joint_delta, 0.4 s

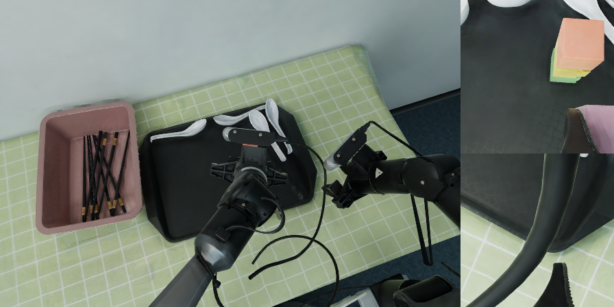R joints -1 72 -42 16 45 -36, 262 -263 132, 36 19 -92, 43 -90 -2, 59. L joints -54 118 -100 22 47 -38, 354 -97 144, 50 -26 -83, -48 -88 -1, 33. Camera 154 21 758, 36 -13 -92, -35 -94 0

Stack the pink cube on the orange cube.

R500500500500500500501 L520513446458527571467
